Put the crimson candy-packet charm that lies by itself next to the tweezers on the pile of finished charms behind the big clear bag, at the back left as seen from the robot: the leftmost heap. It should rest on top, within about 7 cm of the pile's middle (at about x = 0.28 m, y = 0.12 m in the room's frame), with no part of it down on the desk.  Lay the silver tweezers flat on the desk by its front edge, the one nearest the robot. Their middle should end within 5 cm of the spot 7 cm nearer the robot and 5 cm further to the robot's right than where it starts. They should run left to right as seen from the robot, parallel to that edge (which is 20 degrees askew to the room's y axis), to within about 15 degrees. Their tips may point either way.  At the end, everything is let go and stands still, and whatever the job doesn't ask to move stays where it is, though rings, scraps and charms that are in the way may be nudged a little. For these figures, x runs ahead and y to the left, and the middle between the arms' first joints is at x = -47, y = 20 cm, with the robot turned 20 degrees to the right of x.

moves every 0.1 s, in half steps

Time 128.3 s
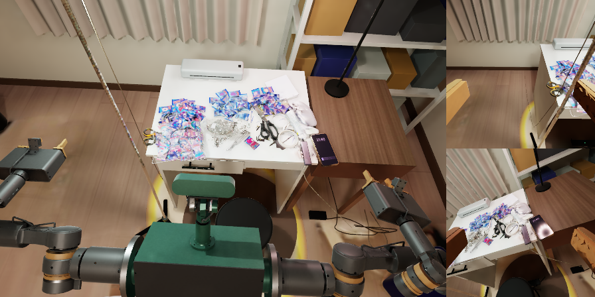C558 R612680336501536593592536485072e673699269 L366681365504535593600500496072e299698291

R489510513500494498482
R477522525500488496482
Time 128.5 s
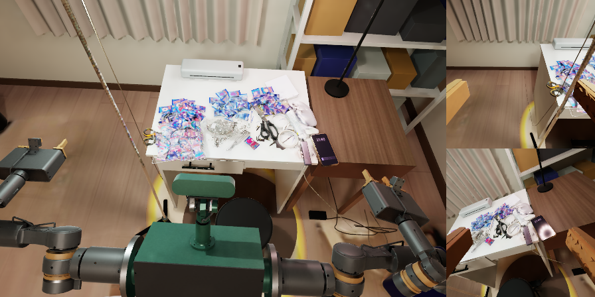C558 R610681338499535594593535488061e673701271 L366681365504535593600500496072e299698291

R457544550502478492490
R440558571501470488500
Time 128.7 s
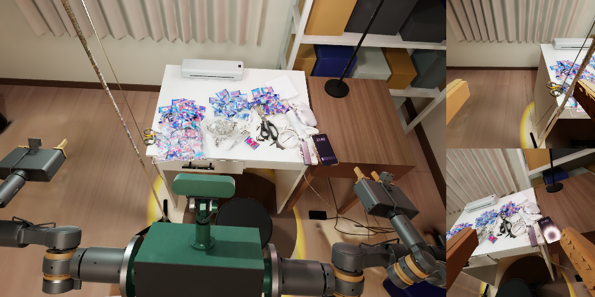C558 R605685344491533594595532498057e673706275 L366681365504535593600500496072e299698291

R432570578499466488500
R430574580499464488500
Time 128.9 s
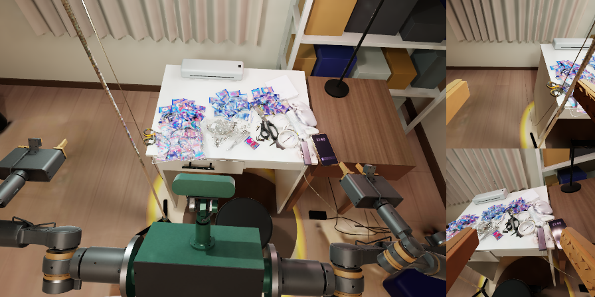C558 R597691353480532593595527512056e673712277 L366681365504535593600500496072e299698291

R430578580497466488500
R430582582497466486500
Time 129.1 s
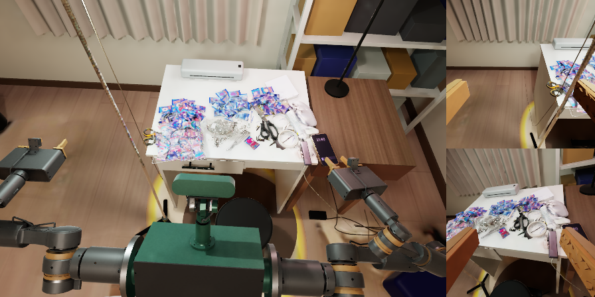C558 R589697362469531590594523525056e673715275 L366681365504535593600500496072e299698291

R430584582497464486500
R430584582497464486500
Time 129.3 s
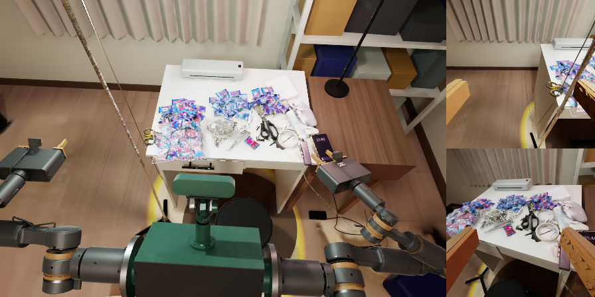C558 R581704371458532585591517538056e674712276 L366681365504535593600500496072e299698291

R430582582497466486500
R430582580497466486500
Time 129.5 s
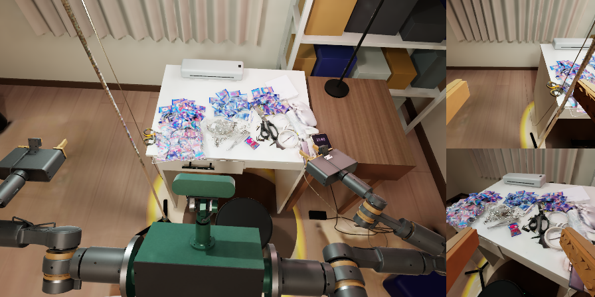C558 R573711379449533579586512550056e673703280 L366681365504535593600500496072e299698291

R436578576499462484500
R440574571499458482500
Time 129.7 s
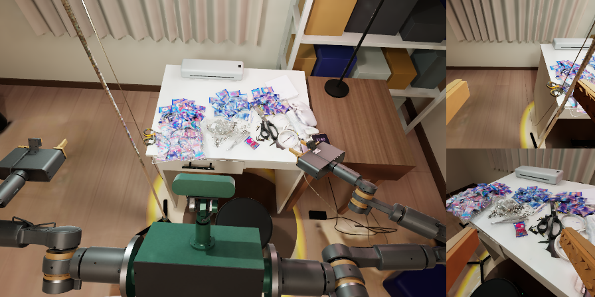C558 R566718387439536571578508563056e671692288 L366681365504535593600500496072e299698291

R447564563499458480500
R453560557499458478500
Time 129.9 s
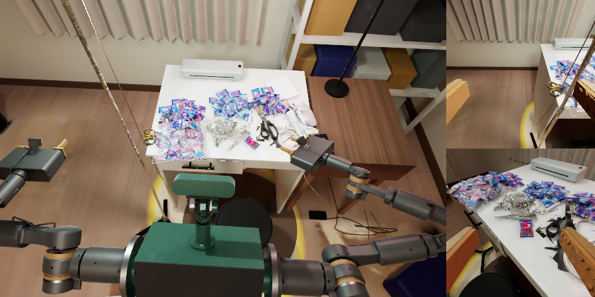C558 R560725393431540560566503575056e664678298 L366681365504535593600500496072e299698291

R449568567484478469500
R446584577470500460500e296318627
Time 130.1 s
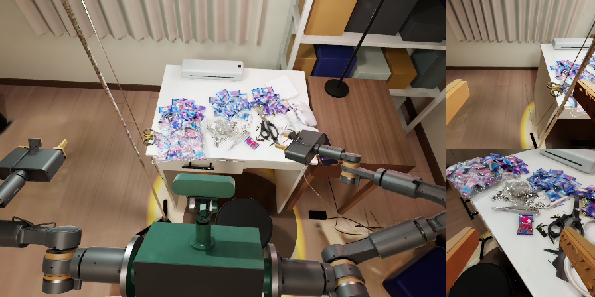C558 R555732401433553553563502578056e647660310 L366681365504535593600500496072e299698291

R438586573468504458500
R440592573468504456500
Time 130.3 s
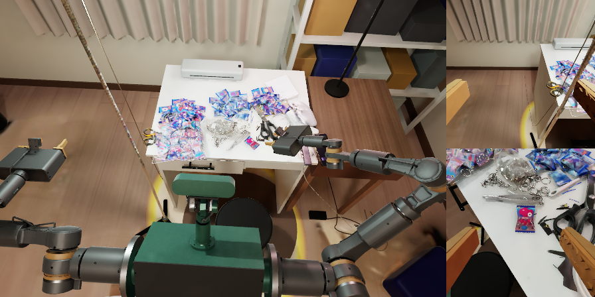C558 R548740409443568546565503576056e618645322 L366681365504535593600500496072e299698291

R449588565470504458500
R457586562472504455500
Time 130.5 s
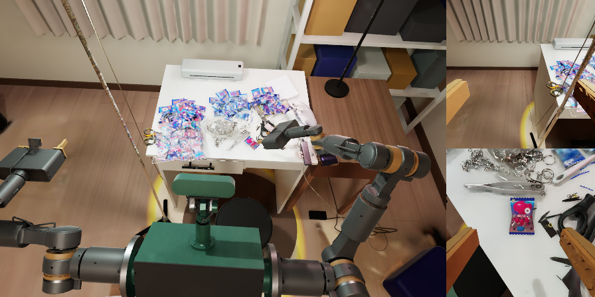C558 R542749416454580538567503574056e588642330 L366681365504535593600500496072e299698291

R468564544476502463500
R480546529482502471500
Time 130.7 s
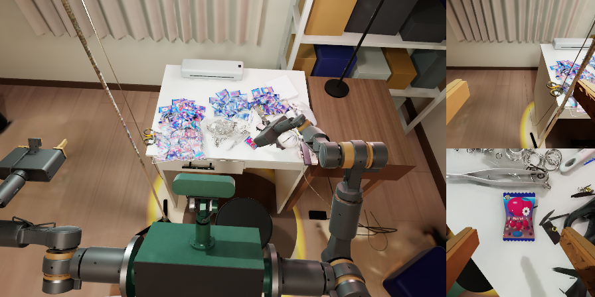C558 R539755420465588531568502574056e569647334 L366681365504535593600500496072e299698291

R493522516491502484500
R498508504
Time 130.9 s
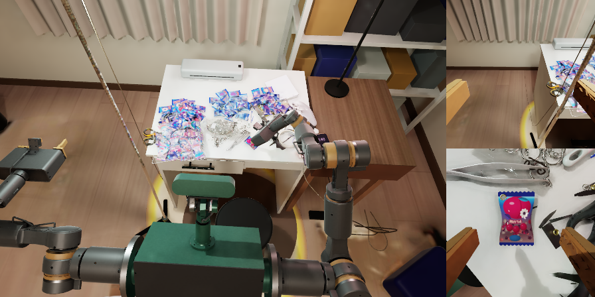C558 R538758421469591528568501573056e563650335 L366681365504535593600500496072e299698291

hold
hold
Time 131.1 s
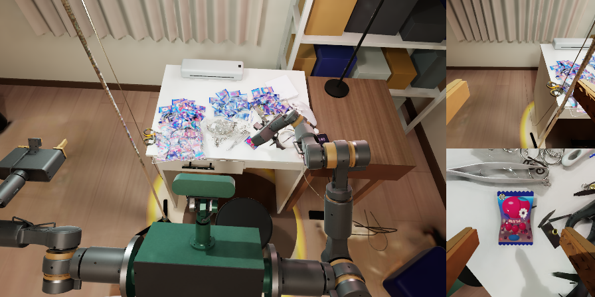C558 R538758421469591528568501573056e563650335 L366681365504535593600500496072e299698291

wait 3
R494520502
R486542501
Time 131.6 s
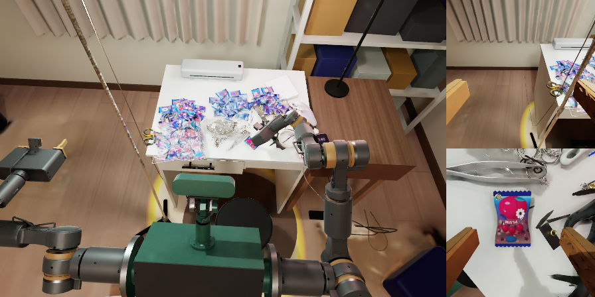C558 R538760421469591529568500573056e563651336 L366681365504535593600500496072e299698291

R488542499
R490536499500498500500
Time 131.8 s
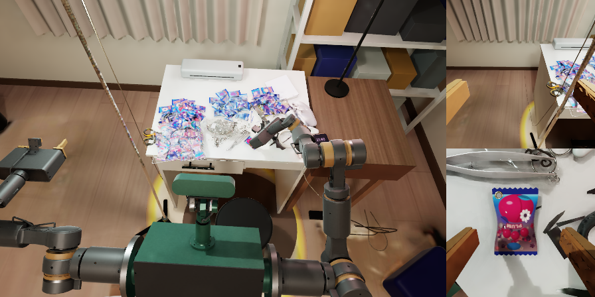C558 R537764421469591528568500573056e562653338 L366681365504535593600500496072e299698291

R494528500
R496522498
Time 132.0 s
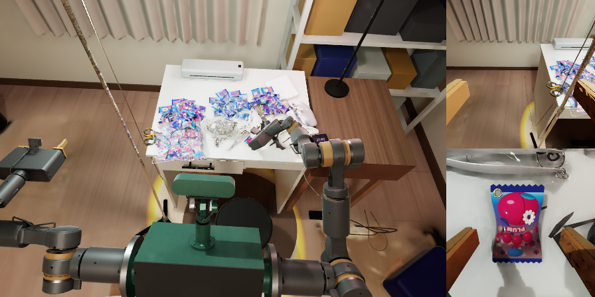C558 R536767421469591528568500574056e563655339 L366681365504535593600500496072e299698291

R498520498
R500520500
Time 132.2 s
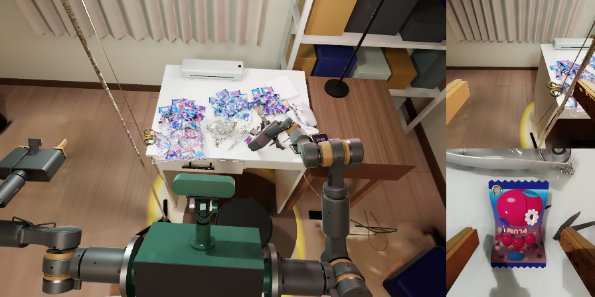C558 R536769421469591528568500574056e563656340 L366681365504535593600500496072e299698291

R500512500
hold
